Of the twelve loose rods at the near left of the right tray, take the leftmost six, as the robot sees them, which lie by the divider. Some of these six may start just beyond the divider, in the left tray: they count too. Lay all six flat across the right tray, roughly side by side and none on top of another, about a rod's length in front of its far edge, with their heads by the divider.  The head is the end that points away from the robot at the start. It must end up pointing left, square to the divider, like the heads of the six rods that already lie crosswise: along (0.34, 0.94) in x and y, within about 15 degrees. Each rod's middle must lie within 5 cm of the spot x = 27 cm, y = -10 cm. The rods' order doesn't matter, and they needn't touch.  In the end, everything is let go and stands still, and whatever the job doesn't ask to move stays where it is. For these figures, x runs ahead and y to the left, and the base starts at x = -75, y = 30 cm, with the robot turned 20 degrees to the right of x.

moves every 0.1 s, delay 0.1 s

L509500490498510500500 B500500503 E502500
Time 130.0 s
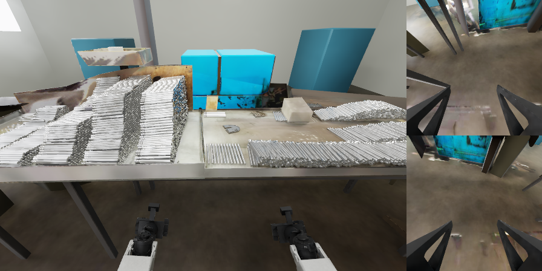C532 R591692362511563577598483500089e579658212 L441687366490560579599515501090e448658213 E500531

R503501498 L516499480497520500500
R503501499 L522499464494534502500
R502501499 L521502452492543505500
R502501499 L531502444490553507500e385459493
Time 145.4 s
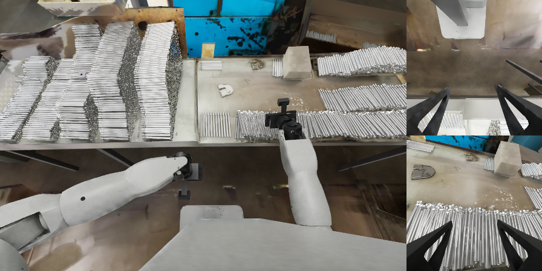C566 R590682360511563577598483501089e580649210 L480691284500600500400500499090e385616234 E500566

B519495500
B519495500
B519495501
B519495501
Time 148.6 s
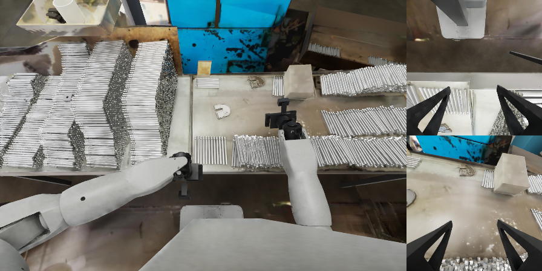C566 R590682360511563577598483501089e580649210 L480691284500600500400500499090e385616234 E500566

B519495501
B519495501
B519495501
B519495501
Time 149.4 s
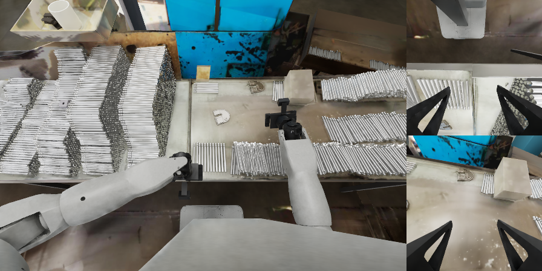C566 R590682360511563577598483501089e580649210 L480691284500600500400500499090e385616234 E500566

B519495501
B519495501
B519495500
B519495500
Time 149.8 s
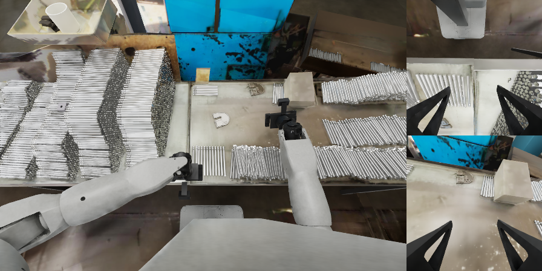C566 R590682360511563577598483501089e580649210 L480691284500600500400500499090e385616234 E500566

B519495501
B519495501
B519495501
B519495500
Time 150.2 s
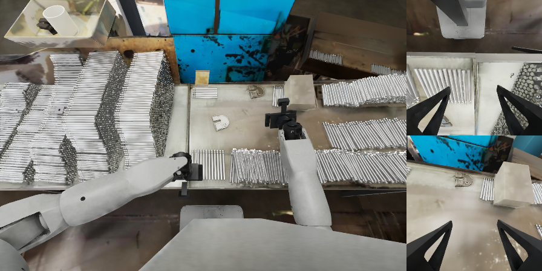C566 R590682360511563577598483501089e580649210 L480691284500600500400500499090e385616234 E500566

B519495500
B519495501
B518495501
B518495501
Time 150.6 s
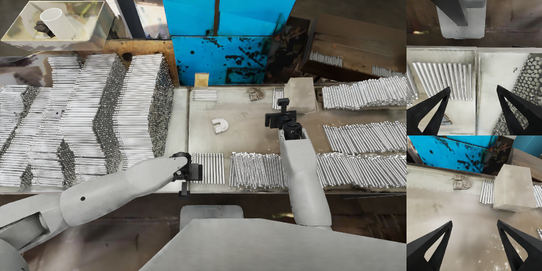C566 R590682360511563577598483501089e580649210 L480691284500600500400500499090e385616234 E500566

B518495501
B519495500
B519495500
B519495501
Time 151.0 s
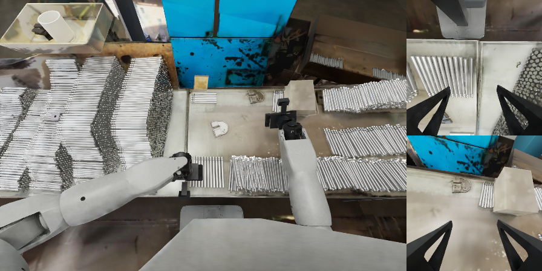C566 R590682360511563577598483501089e580649210 L480691284500600500400500499090e385616234 E500566

B519495501
B519495501
B519495501
B519495501
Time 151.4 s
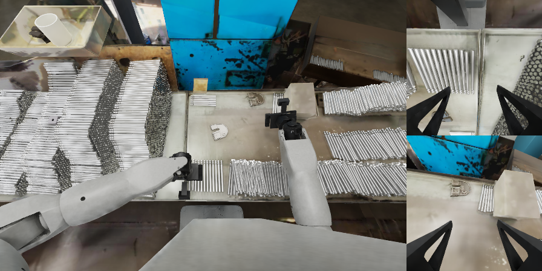C566 R590682360511563577598483501089e580649210 L480691284500600500400500499090e385616234 E500566

B514496500
B509497500
B505498500
hold
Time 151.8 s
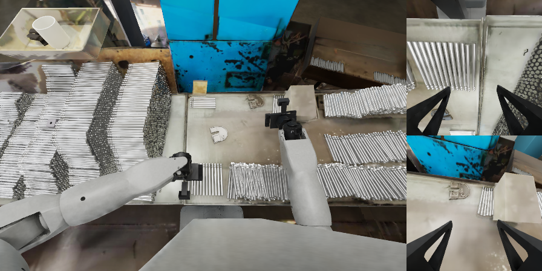C566 R590682360511563577598483501089e580649210 L480691284500600500400500499090e385616234 E500566

hold
hold
hold
L502500501500500500460
L505501501500500500460
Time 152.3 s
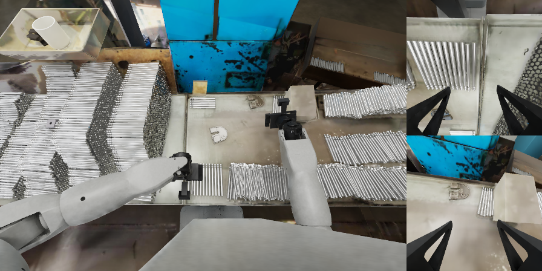C566 R590682360511563577598483501089e580649210 L480691284500600500400500499075e386616234 E500566

L509504502500500500460
L512508502499501500474
L512511502500501500490
L510513502
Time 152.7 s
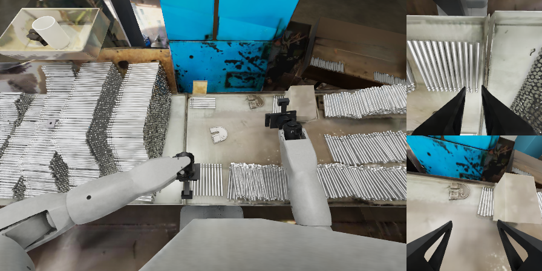C566 R590682360511563577598483501089e580649210 L483695285500600499400500499028e389619235 E500566

L506515501
L505516500
L501515500
L499515499
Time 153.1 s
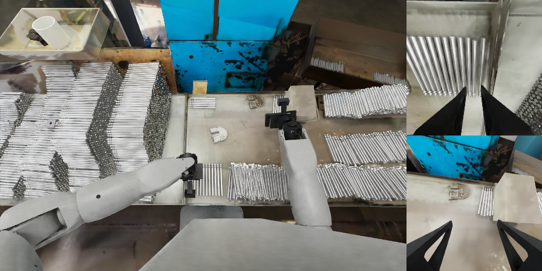C566 R590682360511563577598483501089e580649210 L484700286500600501400500499028e391621235 E500566

L496513498
L494510498
L497505498
L498501498
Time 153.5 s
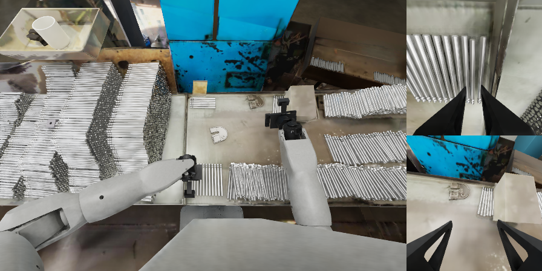C566 R590682360511563577598483501089e580649210 L483705286501600501400501499028e392621235 E500566

hold
L500500498
L501499498
L501499498
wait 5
L497499498
L494499497500499501500
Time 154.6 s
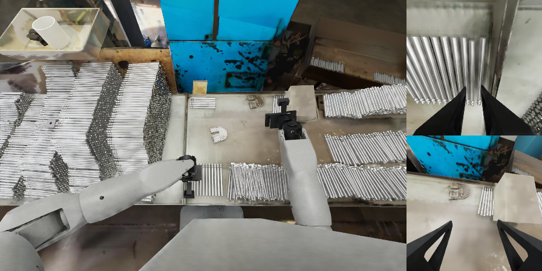C566 R590682360511563577598483501089e580649210 L483705286501600500400501499028e392621234 E500566

L495502498
L496506500
L498508500
L498510501
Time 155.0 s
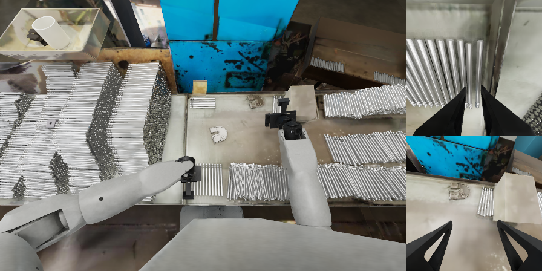C566 R590682360511563577598483501089e580649210 L481707285500600500400500499028e391622234 E500566

L499507500
L499507499
L498506498
L499501498
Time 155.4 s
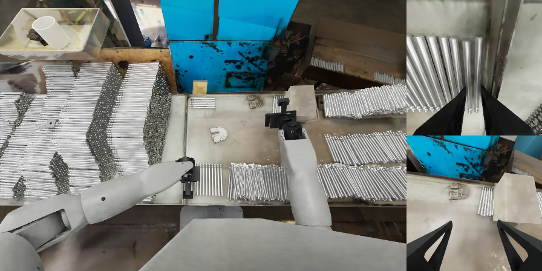C566 R590682360511563577598483501089e580649210 L482709285500600501400500499028e392622234 E500566

hold
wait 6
L500500499499500500495
L500499499499500500495
L500499500500500500490
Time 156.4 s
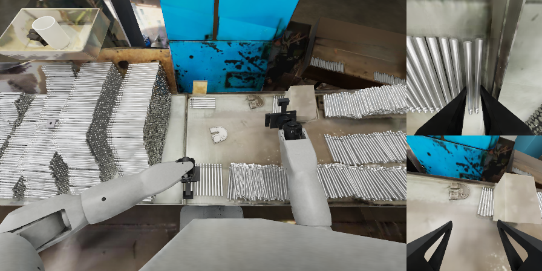C566 R590682360511563577598483501089e580649210 L481710285499600500400499499024e392622234 E500566

L500499500500500499490
L500497500500500499490
L501494500500500499491
L503483502500499499495
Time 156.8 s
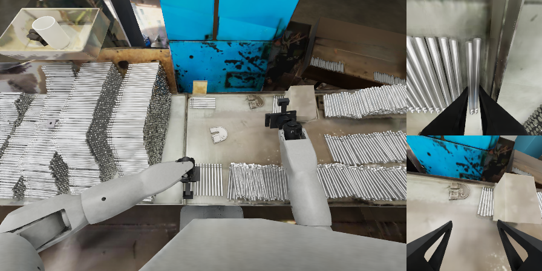C566 R590682360511563577598483501089e580649210 L481709285499600500400499499020e392622234 E500566

L504472505500499499495
L512460522500490499495
L520453542502481499505
L528463561503474499500
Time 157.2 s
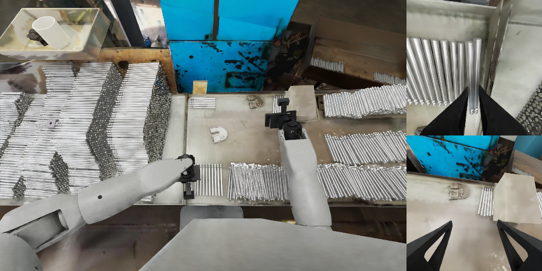C566 R590682360511563577598483501089e580649210 L481700289496600496401496483020e395623236 E500566

L539476564503471497500
L536488562502468498500
L530491562501467499500
L523491564501466498500
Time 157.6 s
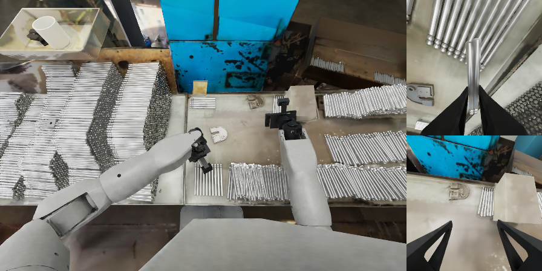C566 R590682360511563577598483501089e580649210 L492697312498600498419497441020e409629246 E500566

L520489567502466498500e539502535
L515489566502467499500e537497537
L513489569502467499500
L511493569502466498500
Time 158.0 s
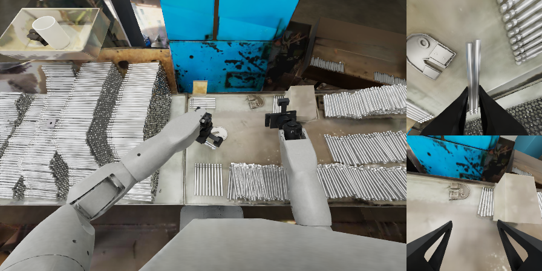C566 R590682360511563577598483501089e580649210 L495697336498600497457497410020e425632257 E500566

L512497567502467498500
L511504552502474499500
L510507540502482499500e532491523
L507508523501491499500e519493514
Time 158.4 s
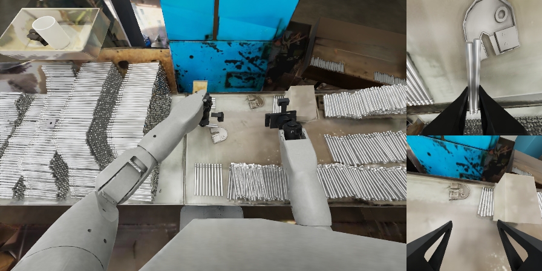C566 R590682360511563577598483501089e580649210 L497702356500600499495499400020e439631266 E500566

L504505515501496499500
L503498510
L504492508
L505489507
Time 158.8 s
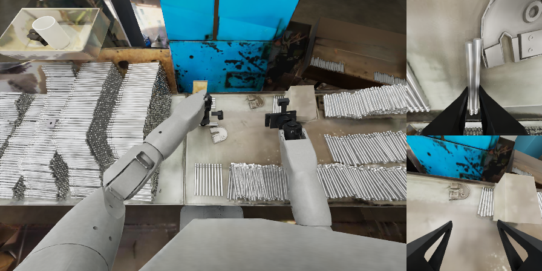C566 R590682360511563577598483501089e580649210 L497706358499600498499498400020e443631268 E500566

L504489507
L504489507
L504489507
L503492506
L502494504
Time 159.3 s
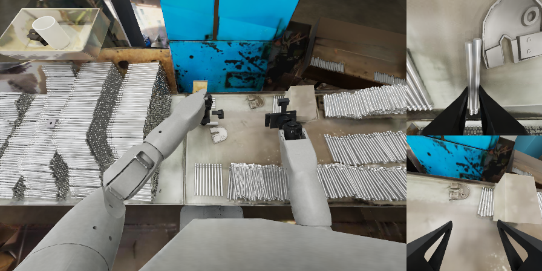C566 R590682360511563577598483501089e580649210 L497705359500600499499499400020e443631268 E500566

L501496503
L500497501
L500498501
L500498501
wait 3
L499502497500497500500
L498506494500494500500
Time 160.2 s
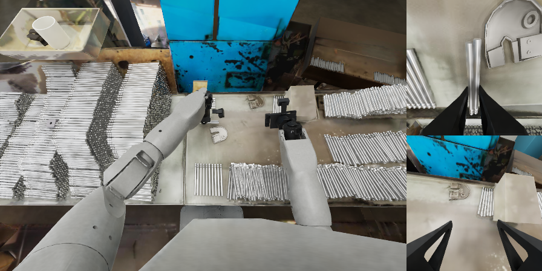C566 R590682360511563577598483501089e580649210 L498704360500600500500500400020e444631268 E500566

L499511493500496500500
L501514493
L502512494
L501508496
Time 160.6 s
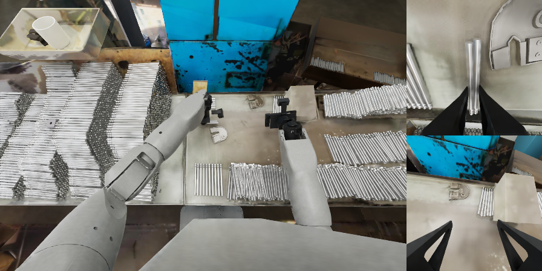C566 R590682360511563577598483501089e580649210 L497708359500600500504500400020e444632267 E500566

L501504496
L501500498
L501500497
L501500498
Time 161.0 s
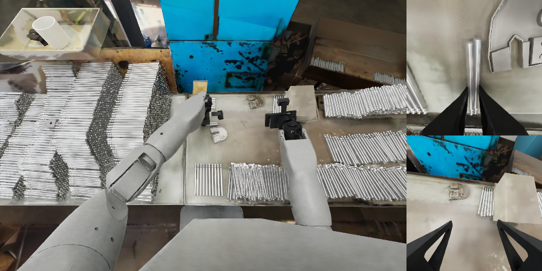C566 R590682360511563577598483501089e580649210 L497709359500600500504500400020e445632267 E500566

L501500498
L501500498
L501500498
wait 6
L500495500500500500514
L500492500500500500506
L498483494500503500500
L495476487499506501500
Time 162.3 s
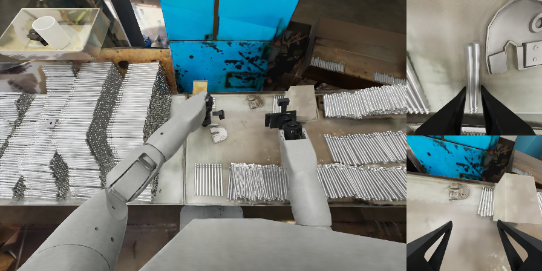C566 R590682360511563577598483501089e580649210 L500705358502600500502500400026e442632266 E500566

L488477464500518501500
L483482444501530501500
L479494426500537502500
L478500420499539502500e436493465
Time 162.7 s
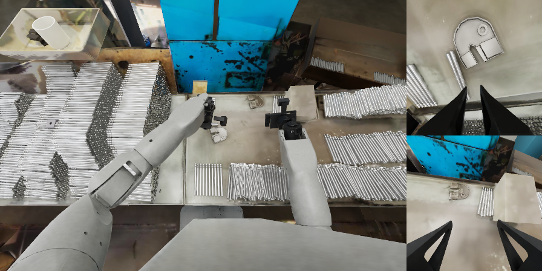C566 R590682360511563577598483501089e580649210 L499697341503600501468502405026e428631259 E500566

L479501422499540502500e439487469
L479500426500541502500e443483474
L481499431500541501500e449481477
L482500436500539501500
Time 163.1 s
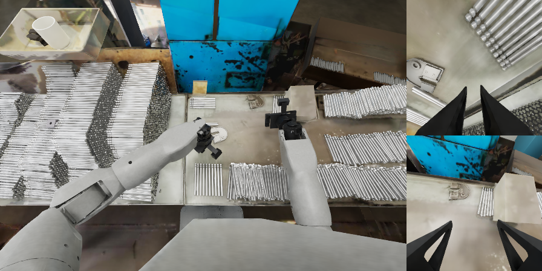C566 R590682360511563577598483501089e580649210 L495698312502600499422501438026e409628249 E500566

L483503442501537501500
L485505446501537501500
L486509456500530501500
L488511467500522501500
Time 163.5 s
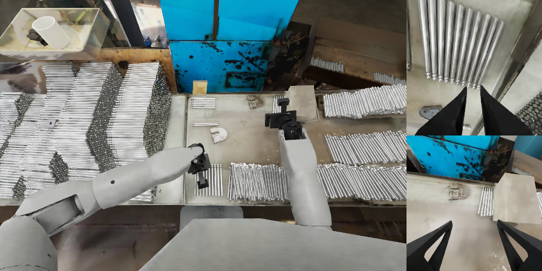C566 R590682360511563577598483501089e580649210 L491701289501600499401501485026e397623243 E500566

L491513483501513501500
L493514491501507501500
L496508497
L495503500
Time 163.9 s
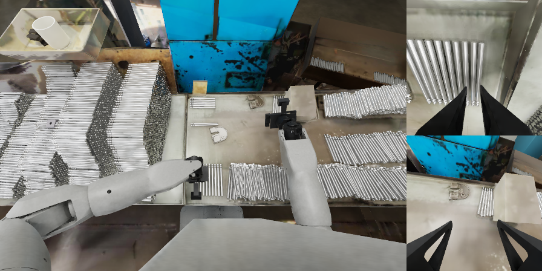C566 R590682360511563577598483501089e580649210 L490705284501600500400501498026e394621241 E500566

L497500501
L497500500
L497500500
L497500501
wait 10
L498502500
L497505500
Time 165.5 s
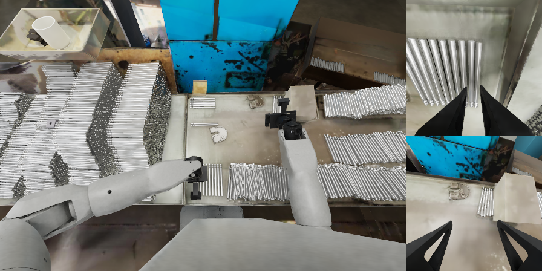C566 R590682360511563577598483501089e580649210 L489706285501600500400501498026e394622241 E500566

L498508500
L499509499
L500507499
L499506498
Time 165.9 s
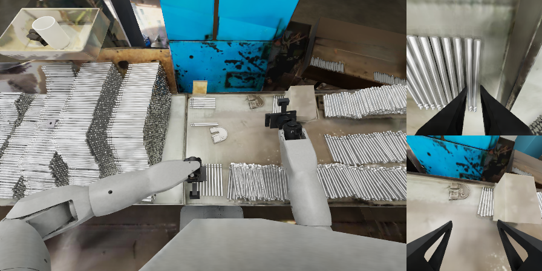C566 R590682360511563577598483501089e580649210 L488709285500600500400500498026e394622241 E500566

L502502498
L501501498
L501501498
L501502498
